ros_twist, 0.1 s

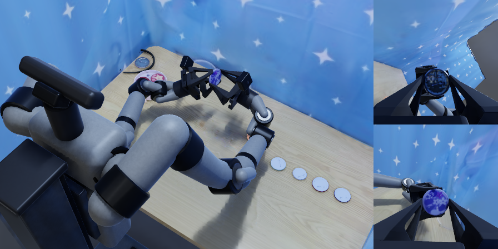R 531 -33 186, 3 99 16, 97 -7 24, 57. L 534 -16 184, 47 -73 49, -44 29 85, 57. Camera -330 -496 1177, 52 35 -78, 56 -83 0

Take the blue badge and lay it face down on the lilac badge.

right_twist: {linear: {x: 0.000, y: 0.000, z: 0.000}, angular: {x: 0.00, y: 0.00, z: 0.00}}
right_gripper: {position: 0.071}
left_twist: {linear: {x: 0.000, y: 0.000, z: 0.000}, angular: {x: 0.00, y: 0.00, z: 0.00}}
left_gripper: {position: 0.016}
